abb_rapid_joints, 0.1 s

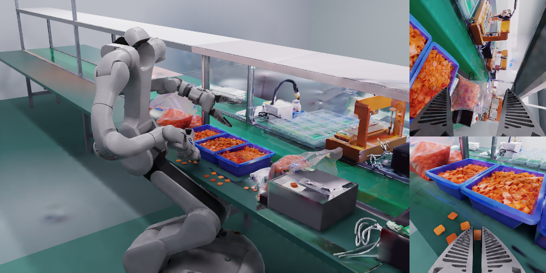R joints -74 -45 -64 -131 11 -37 29, 198 172 27, -5 79 -61, 100 6 0, 16. L joints 152 -17 -13 -164 -98 21 26, 371 246 257, 94 -3 -34, 34 1 94, 119. Camera 908 -1672 869, -32 88 -34, 94 34 0
T_ROB_R: MoveAbsJ [-73.6,-45.1,-63.9,-130.7,10.7,-36.6,29.3], vmax, fine, tool0;
T_ROB_R: g_MoveTo 15.9;
T_ROB_L: MoveAbsJ [152.1,-17.3,-12.8,-163.8,-98.5,21.4,25.9], vmax, fine, tool0;
T_ROB_L: g_MoveTo 118.9;

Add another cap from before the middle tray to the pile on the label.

T_ROB_R: MoveAbsJ [-74.1,-48.5,-58.6,-135.7,15.3,-39.8,28.8], vmax, fine, tool0;
T_ROB_R: g_MoveTo 14.0;
